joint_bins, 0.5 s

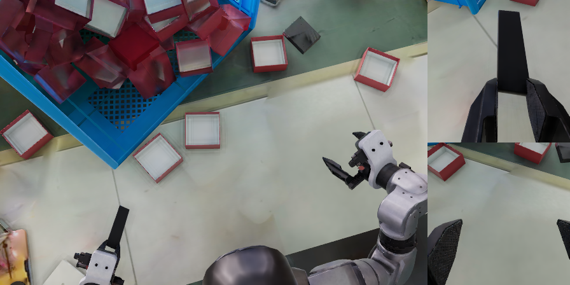R joints -4 -45 -48 -39 -3 80 83, 234 -276 182, 75 32 -58, 39 -92 -1, 82. L joints 36 31 34 -35 -12 21 -49, 179 247 70, 74 -30 -60, -50 -84 -19, 21. Camera 105 34 964, 26 -7 -96, -26 -96 0

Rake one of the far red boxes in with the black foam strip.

128 128 128 128 128 128 128 255 124 141 131 118 171 114 154 0
